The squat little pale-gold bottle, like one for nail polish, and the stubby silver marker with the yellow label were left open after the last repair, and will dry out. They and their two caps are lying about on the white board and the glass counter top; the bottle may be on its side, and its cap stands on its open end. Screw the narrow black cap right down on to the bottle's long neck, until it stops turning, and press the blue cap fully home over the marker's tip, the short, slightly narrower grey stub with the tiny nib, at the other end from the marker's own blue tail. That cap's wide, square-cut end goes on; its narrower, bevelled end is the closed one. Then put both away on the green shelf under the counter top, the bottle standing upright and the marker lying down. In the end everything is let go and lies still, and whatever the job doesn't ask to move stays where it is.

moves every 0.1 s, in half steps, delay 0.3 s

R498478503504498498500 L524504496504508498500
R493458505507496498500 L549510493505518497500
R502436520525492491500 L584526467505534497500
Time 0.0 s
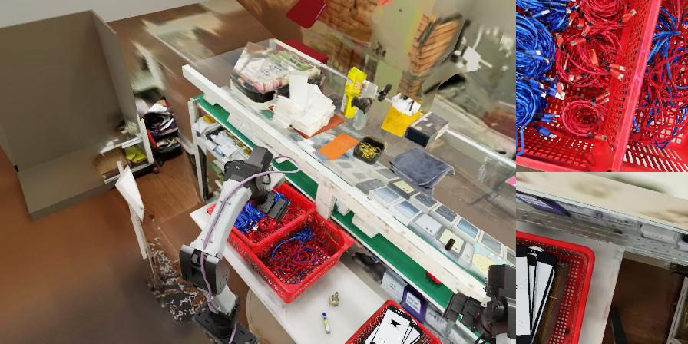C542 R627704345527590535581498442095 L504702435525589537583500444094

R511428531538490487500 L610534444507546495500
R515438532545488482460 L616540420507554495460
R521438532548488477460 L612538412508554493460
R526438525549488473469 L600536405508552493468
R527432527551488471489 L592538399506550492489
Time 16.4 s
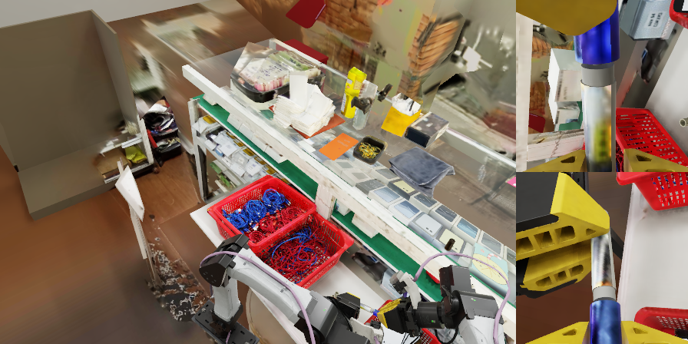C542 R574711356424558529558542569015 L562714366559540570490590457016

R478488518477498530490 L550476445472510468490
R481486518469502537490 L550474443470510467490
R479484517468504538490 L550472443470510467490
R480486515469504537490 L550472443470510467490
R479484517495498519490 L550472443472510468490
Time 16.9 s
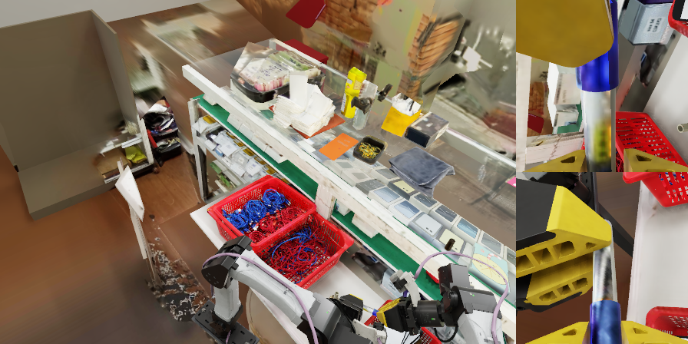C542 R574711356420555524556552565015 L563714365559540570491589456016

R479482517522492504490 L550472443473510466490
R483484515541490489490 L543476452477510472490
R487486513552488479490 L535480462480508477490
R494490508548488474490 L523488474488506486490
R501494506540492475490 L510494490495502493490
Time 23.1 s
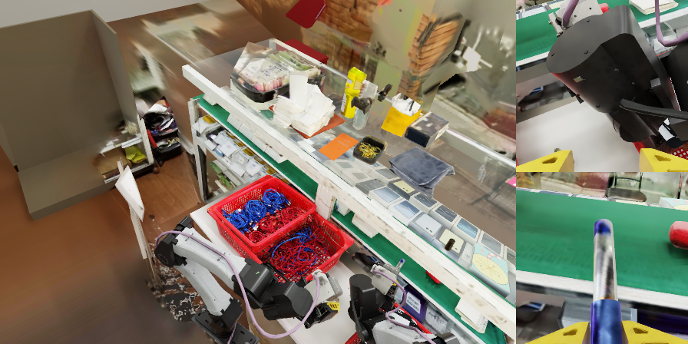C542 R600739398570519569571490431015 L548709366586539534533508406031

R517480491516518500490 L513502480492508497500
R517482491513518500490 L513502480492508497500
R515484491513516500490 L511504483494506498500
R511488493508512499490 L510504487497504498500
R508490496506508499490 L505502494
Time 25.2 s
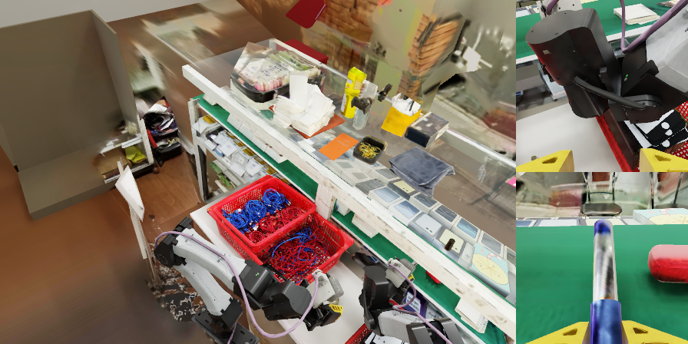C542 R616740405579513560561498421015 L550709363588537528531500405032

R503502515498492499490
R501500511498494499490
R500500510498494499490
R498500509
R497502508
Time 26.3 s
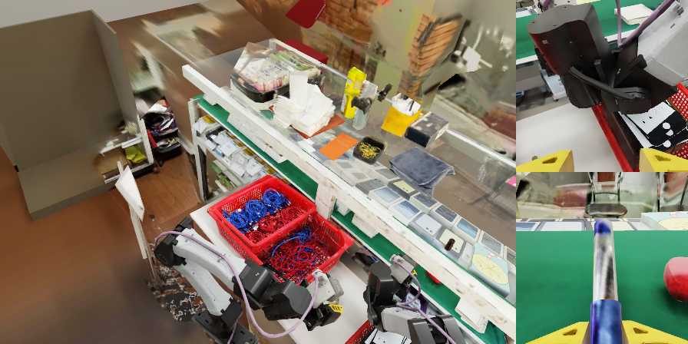C542 R618741408577513562563498423015 L550709363588537529531500405032

hold
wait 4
R500500500500500500517
R501500498500500500517
R500500500500500500514
hold
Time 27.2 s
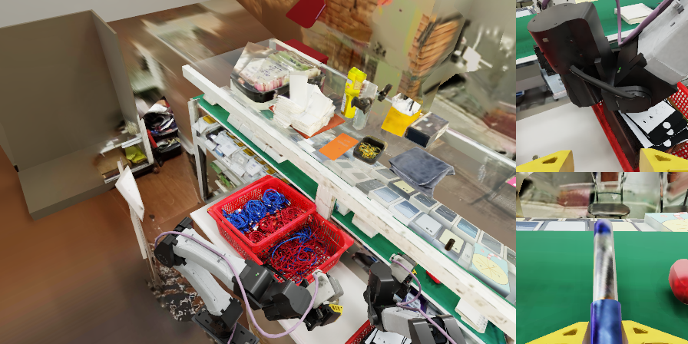C542 R618741409576513563564497423016 L550709363588538529531500405032

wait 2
R493496492
R485492486
R465486470
R450482453
R429472435
R418462423
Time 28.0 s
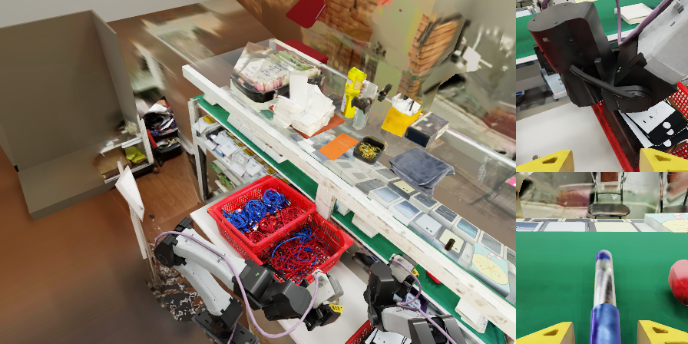C542 R618740409576513563564497423030 L550709363588538529531500405032

R427478425495502503500 L498504503499502504500
R440504430483500505500 L494508508501504508500
R460544454464488507500 L488484521502500507500
R471572472450474512500 L484456530500498503500
R443562468446456511511 L492422539493492489528
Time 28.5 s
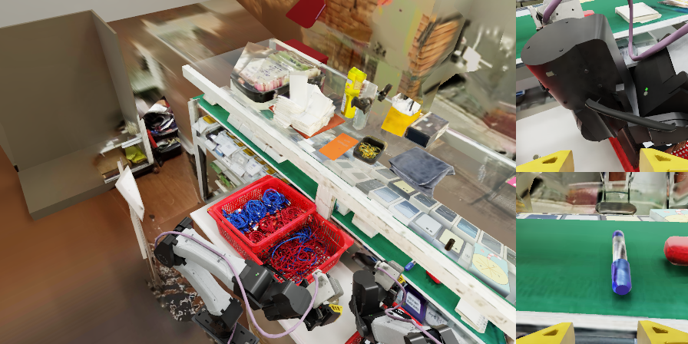C542 R603737400574514566567497426030 L549709364588538529531501405032

R411538458447444512511 L501396544489490476528
R384524447450436515506 L514402560482486468515
R366526444452430516500 L527414569478486463500
R364538440457430522500 L536430548476502456500
R371544434459434529500 L542440518474522449500
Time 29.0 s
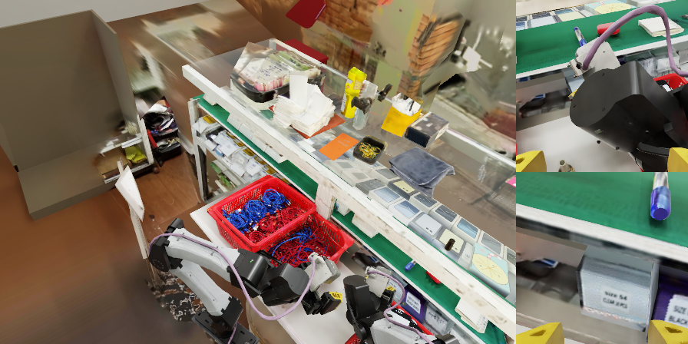C542 R593745396558536573581484444041 L548701373586536535538499408059

R392540443471446531500 L533464490480532454500
R406528457481454531500 L523480480485536460500
R440534479488470521500 L517476478492530468500
R468540495490484513500 L511468483495522473500
R483528499494492508500 L511460486497516478500
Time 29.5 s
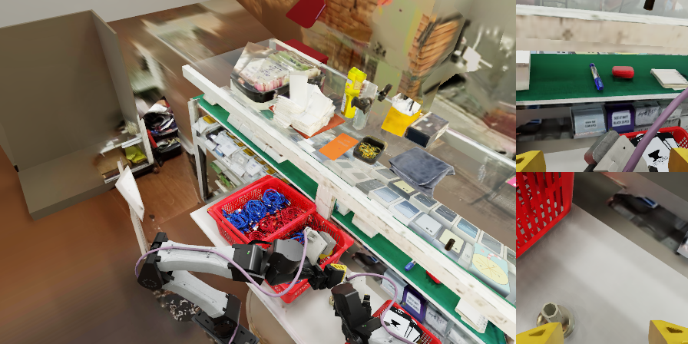C542 R569750389519558579598491482041 L551696385590523536541479411059

R490524497495494503500 L508464486499512482500
R492508497 L507472488500510487500
R495498496 L506478489500508490500
R498500496 L505478491500506490500
R498500496 L506478492500506490500
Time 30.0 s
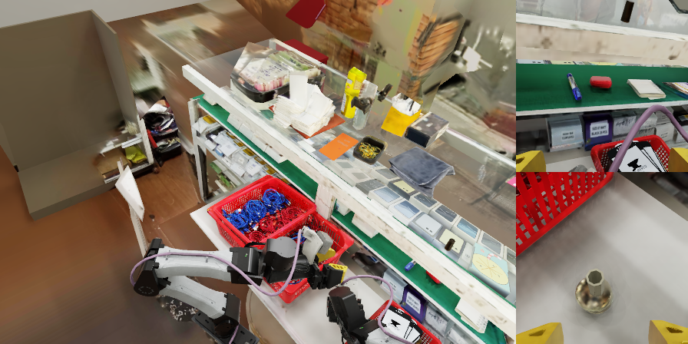C542 R563756388508564577600497492041 L552696384595516528531473409059

R501500496 L505482494499504492500
R501500496 L502488497499504494500
R501500496 L501494498
R501500496
R501500496
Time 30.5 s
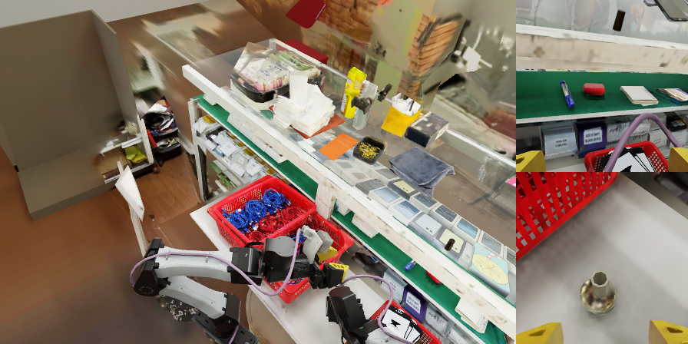C542 R563755388507563577600498493041 L553694383596513526529473408059

hold
R500496497
R498494499
R498494499
R497504513
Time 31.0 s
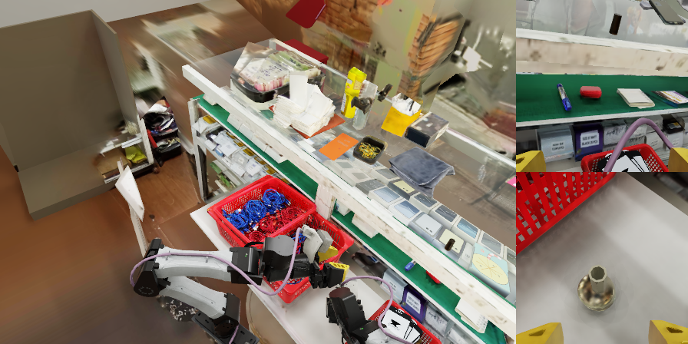C542 R563756388507564576600498493041 L553693383596512525527472408059

R495516526
R493528538
R495540549
R499540550500500500492
R499530550503500500492
R498520544
R496516540
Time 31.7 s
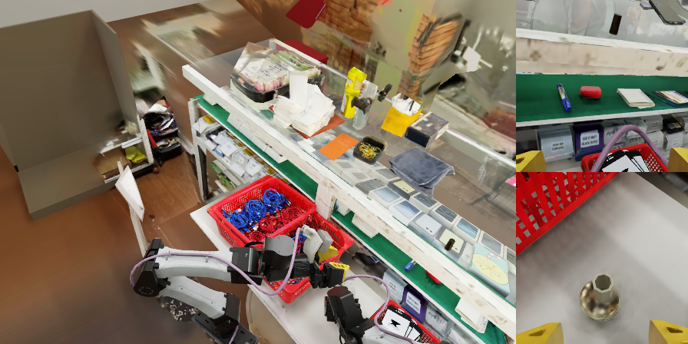C542 R562760391507564576600498493040 L553693383596512525527472408059

R497514533
R499514530
R500514523
R501512518
R500510516
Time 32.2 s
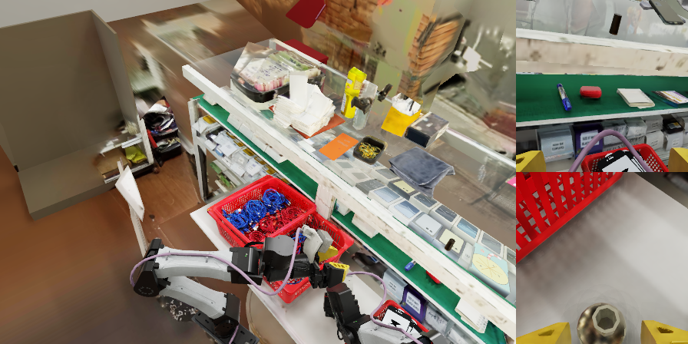C542 R562764396506563577600499493034 L553693383596512525527472408059

R500510516
R502510514
R501510511
R501506506
hold
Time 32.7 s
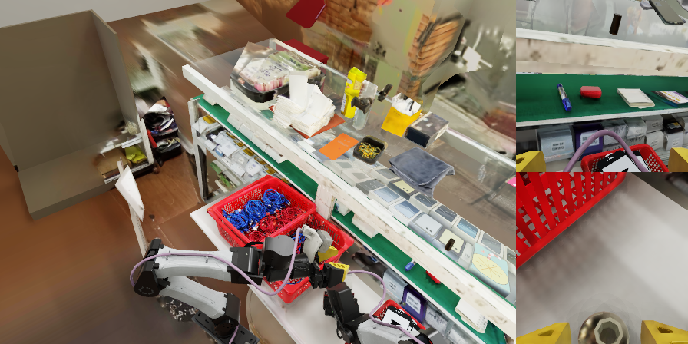C542 R562764398506563577600499493034 L553693383596512525527472408059

hold
hold
hold
hold
hold
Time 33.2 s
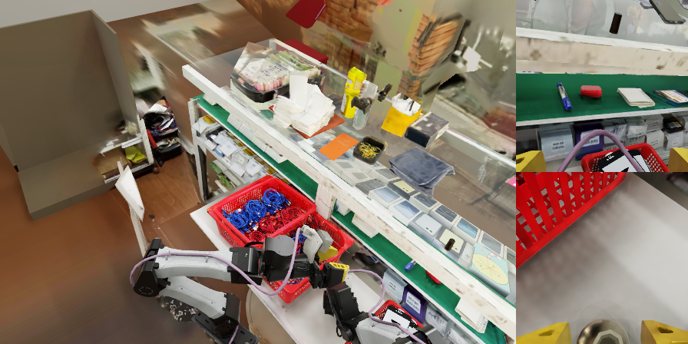C542 R562765399506563577600498493034 L553693383596512525527472408059

R500500500500500500466
R500500500500500500466
R500500500500500500488
R500500500500500500488
R500500500500500500488
R500490497
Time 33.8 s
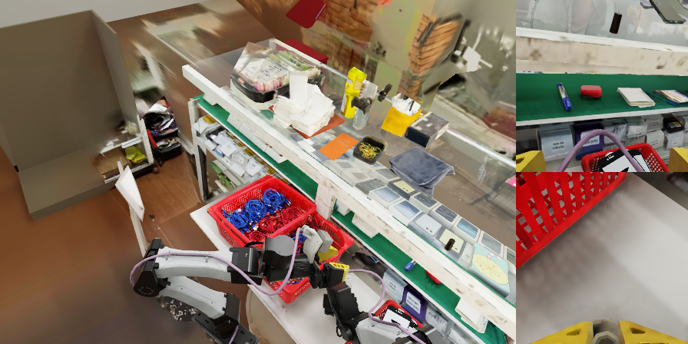C542 R562765399506563577600498493012 L553693383596512525527472408059

R499480494
R501474473488498499490 L501496508502494497500
R500468452480494497490 L502492517507488495500
R505432432480480510490 L493490522510478490500
R504396424484468523490 L482490526515468487500
R523394434490466533490 L503512500517488488500
R540420445490466535490 L524528479516508490500
R532454459481466534490 L546564500518510504500
R513470467473464532490 L558594523519508515500
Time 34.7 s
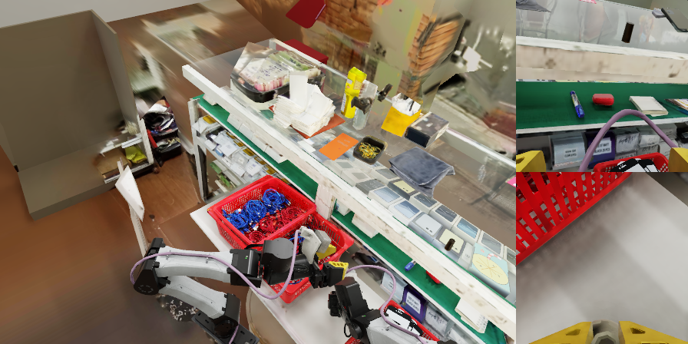C542 R563754393496568573600504501012 L552693384594508532533476409059

R520444488478468531490 L553608529520508513500
R540406511488474531490 L545604517521514506500
R539396525499478524490 L545588515516516502500
R523410523501478518490 L551564525510514497500
R496444502499478514490 L552538528507508495500
